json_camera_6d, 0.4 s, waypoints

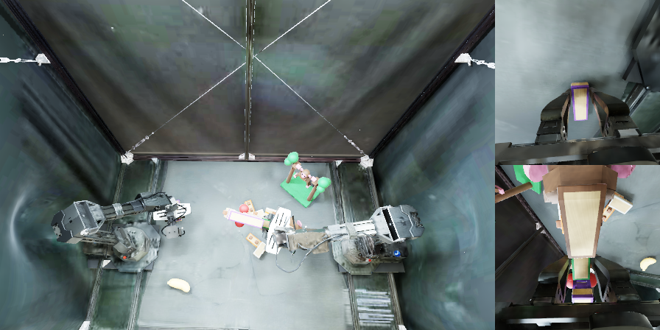R 69 210 1015, -25 -1 97, -32 95 -7, 31. L -310 230 1245, -2 45 89, -98 18 -12, 30. Camera 1241, 2 -45 -89
{"right": {"position": [0.069, 0.210, 1.015], "rotation": [0.914, 0.326, 0.242, -0.317, 0.945, -0.075], "gripper": 0.031}, "left": {"position": [-0.310, 0.230, 1.245], "rotation": [0.209, 0.873, -0.440, -0.978, 0.176, -0.115], "gripper": 0.030}}

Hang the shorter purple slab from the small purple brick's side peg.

{"right": {"position": [0.067, 0.210, 1.014], "rotation": [0.913, 0.327, 0.244, -0.319, 0.945, -0.074], "gripper": 0.000}, "left": {"position": [-0.228, 0.184, 1.149], "rotation": [0.451, 0.722, -0.524, -0.837, 0.546, 0.031], "gripper": 0.000}}
